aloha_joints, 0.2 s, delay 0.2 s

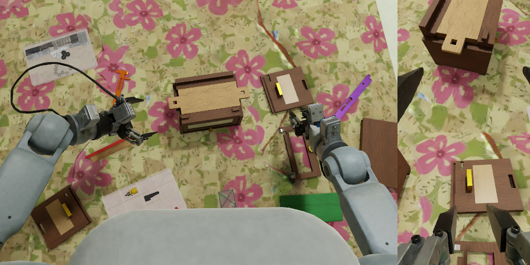R joints -79 54 18 91 29 -20 -3, 446 -295 120, 70 18 -69, 24 -97 0, 35. L joints 65 -46 -8 -91 -10 9 46, 413 136 193, 33 -70 -64, -92 -40 -4, 100. Camera 97 6 1200, 26 0 -97, -2 -100 0
[1.134, -0.807, -0.144, -1.596, -0.174, 0.158, 0.800, 0.99, -1.378, 0.951, 0.317, 1.590, 0.501, -0.354, -0.057, 0.34]

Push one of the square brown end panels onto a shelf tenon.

[1.369, -0.759, -0.316, -1.617, -0.361, -0.050, 0.777, 1.00, -1.160, 1.037, 0.221, 1.369, 0.456, -0.391, -0.080, 0.34]
